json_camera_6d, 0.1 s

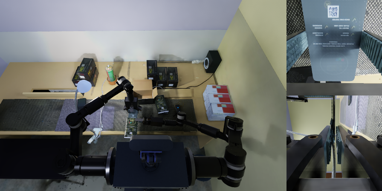R -50 200 1248, -99 -7 8, 3 53 85, 6. L -82 136 1285, 2 53 85, -100 -5 6, 73. Camera 1300, -2 -53 -85
{"right": {"position": [-0.050, 0.200, 1.248], "rotation": [0.102, -0.844, 0.527, 0.029, 0.532, 0.846], "gripper": 0.006}, "left": {"position": [-0.082, 0.136, 1.285], "rotation": [-0.071, 0.847, -0.526, -0.997, -0.048, 0.058], "gripper": 0.073}}

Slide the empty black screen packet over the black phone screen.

{"right": {"position": [-0.050, 0.200, 1.248], "rotation": [0.103, -0.844, 0.526, 0.030, 0.531, 0.847], "gripper": 0.005}, "left": {"position": [-0.082, 0.140, 1.283], "rotation": [-0.071, 0.847, -0.526, -0.997, -0.048, 0.058], "gripper": 0.069}}
